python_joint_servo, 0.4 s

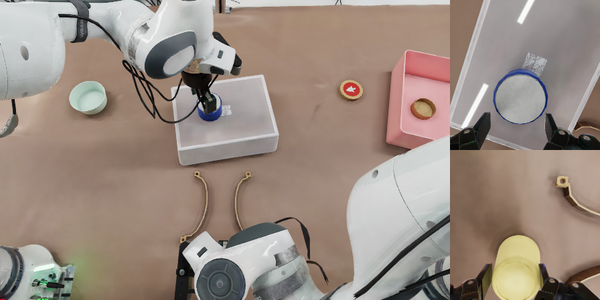R joints 43 21 45 -132 -33 144 25, 7 -10 78, 3 0 -100, 100 -1 3, 57. L joints -48 25 1 -101 -2 126 13, 445 57 172, 0 0 -100, -86 -51 1, 66. Camera 19 -15 867, 37 1 -93, 0 -100 0
right.servo_j([0.743, 0.374, 0.779, -2.308, -0.570, 2.513, 0.437])
right.gripper.move(0.057)
left.servo_j([-0.845, 0.433, 0.022, -1.765, -0.037, 2.193, 0.233])
left.gripper.move(0.066)

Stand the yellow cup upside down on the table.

right.servo_j([0.771, 0.408, 0.765, -2.269, -0.591, 2.521, 0.448])
right.gripper.move(0.018)
left.servo_j([-0.850, 0.434, 0.026, -1.763, -0.037, 2.191, 0.233])
